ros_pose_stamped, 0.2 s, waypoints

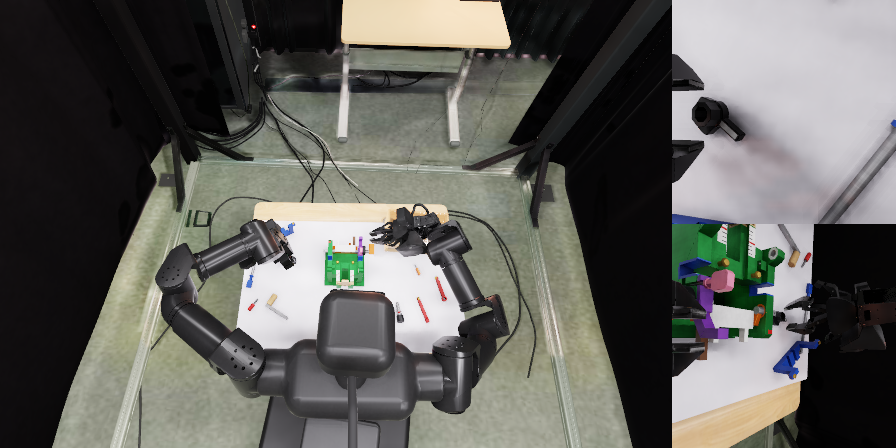R 480 -88 151, 1 87 -49, 100 1 3, 17. L 438 216 45, 12 -23 -97, 89 46 0, 39. Camera -88 36 1337, 46 1 -89, 3 -100 1
right_pose: {position: {x: 0.4798, y: -0.0884, z: 0.1508}, orientation: {x: -0.602, y: -0.619, z: -0.365, w: 0.349}}
right_gripper: {position: 0.0166}
left_pose: {position: {x: 0.4376, y: 0.2160, z: 0.0451}, orientation: {x: 0.514, y: 0.848, z: -0.068, w: 0.113}}
left_gripper: {position: 0.0389}

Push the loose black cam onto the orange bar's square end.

right_pose: {position: {x: 0.4798, y: -0.0884, z: 0.1508}, orientation: {x: -0.602, y: -0.619, z: -0.366, w: 0.349}}
right_gripper: {position: 0.0161}
left_pose: {position: {x: 0.4376, y: 0.2140, z: 0.0367}, orientation: {x: 0.514, y: 0.848, z: -0.068, w: 0.112}}
left_gripper: {position: 0.0391}
